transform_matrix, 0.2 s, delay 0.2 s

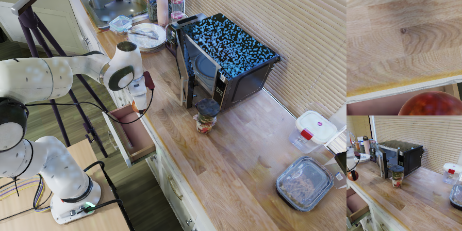R 387 160 126, 0 0 -100, -21 -98 0, 75. Camera 178 -485 983, 30 49 -82, 85 -53 0
matrix: 0.979 -0.205 0.001 0.387 -0.205 -0.979 -0.003 0.160 0.001 0.003 -1.000 0.126; gripper: 0.075

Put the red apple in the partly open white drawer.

matrix: 0.994 -0.105 0.006 0.355 -0.105 -0.994 -0.001 0.205 0.006 0.001 -1.000 0.093; gripper: 0.069
